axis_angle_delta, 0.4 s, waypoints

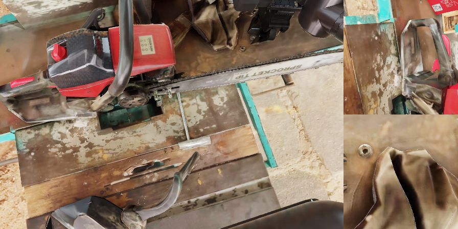R 558 -295 14, 5 22 -97, 98 -18 1, 27. L 253 336 109, 78 -20 -59, -25 -97 0, 107. Camera 183 50 758, 28 -8 -96, -27 -96 0

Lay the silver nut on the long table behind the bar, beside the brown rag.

right position: -0.1 -0.1 1.5; gripper: 3.2
